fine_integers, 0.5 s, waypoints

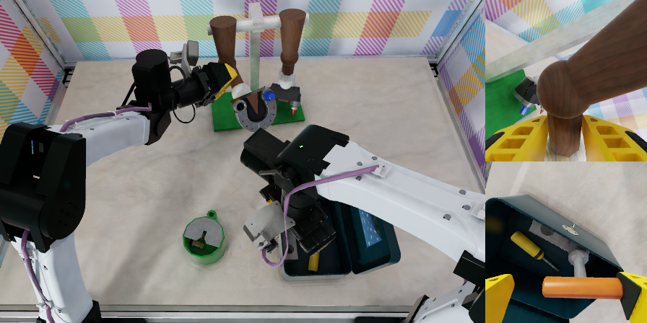R 197 -89 109, -3 -5 -100, 82 56 -5, 93. L 512 40 180, 52 -84 -16, -26 -33 91, 30. Camera 1 -3 701, 49 2 -87, 0 -100 -2
19718,-8862,10925,-14631,-27764,848,9300,51156,3980,17975,17766,1293,7032,2952

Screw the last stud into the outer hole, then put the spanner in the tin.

20376,-8038,10845,-14670,-27833,204,9420,51165,3979,17964,17771,1275,7049,0
